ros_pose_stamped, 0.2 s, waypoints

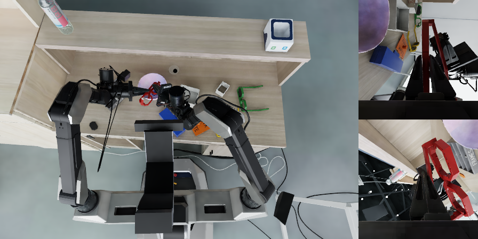R 441 58 195, 75 60 -29, -53 28 -80, 0. L 431 101 168, 10 -96 -25, 4 -24 97, 10. Camera 30 -49 1002, 30 0 -95, -2 -100 -1
right_pose: {position: {x: 0.4411, y: 0.0577, z: 0.1953}, orientation: {x: -0.591, y: 0.542, z: -0.093, w: 0.590}}
right_gripper: {position: 0.0000}
left_pose: {position: {x: 0.4309, y: 0.1010, z: 0.1676}, orientation: {x: 0.788, y: 0.046, z: 0.025, w: 0.614}}
left_gripper: {position: 0.0099}

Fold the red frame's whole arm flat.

right_pose: {position: {x: 0.4286, y: 0.0508, z: 0.1916}, orientation: {x: -0.599, y: 0.545, z: -0.091, w: 0.580}}
left_pose: {position: {x: 0.4313, y: 0.0995, z: 0.1695}, orientation: {x: 0.787, y: 0.041, z: 0.029, w: 0.615}}
left_gripper: {position: 0.0000}
